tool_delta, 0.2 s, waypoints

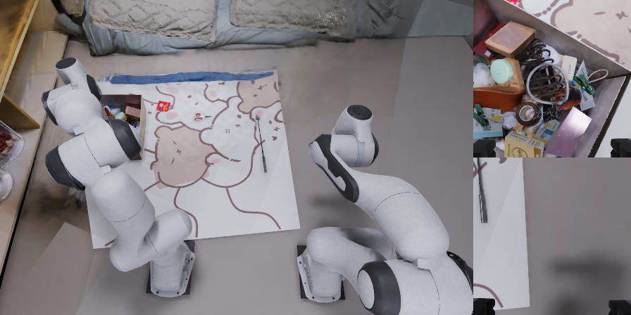R 366 909 484, 2 100 -2, 100 -2 -1, 78. L -571 956 723, 0 100 -1, 56 -1 -83, 78. Camera 1219, 1 88 47, 100 -1 0

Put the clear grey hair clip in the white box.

done
